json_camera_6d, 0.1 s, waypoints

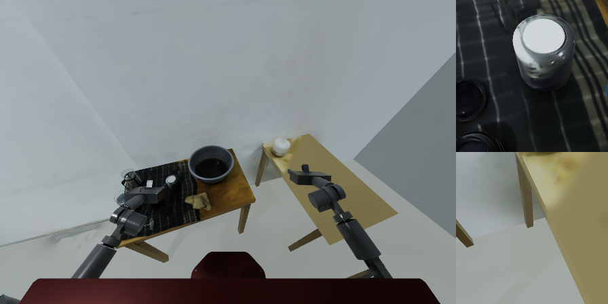R 375 107 791, 1 -9 100, 100 2 -1, 74. L -381 184 795, -2 -11 99, 100 1 2, 74. Base. Camera 897, 0 -69 -73
{"right": {"position": [0.375, 0.107, 0.791], "rotation": [0.020, -0.995, -0.094, 1.000, 0.021, -0.011], "gripper": 0.074}, "left": {"position": [-0.381, 0.184, 0.795], "rotation": [0.012, -0.994, -0.108, 1.000, 0.010, 0.017], "gripper": 0.074}, "base": [0.000, 0.000, 0.000]}

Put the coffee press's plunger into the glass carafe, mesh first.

{"right": {"position": [0.375, 0.107, 0.791], "rotation": [0.020, -0.995, -0.095, 1.000, 0.021, -0.012], "gripper": 0.074}, "left": {"position": [-0.381, 0.185, 0.795], "rotation": [0.011, -0.994, -0.107, 1.000, 0.009, 0.016], "gripper": 0.074}, "base": [0.010, -0.004, -0.020]}
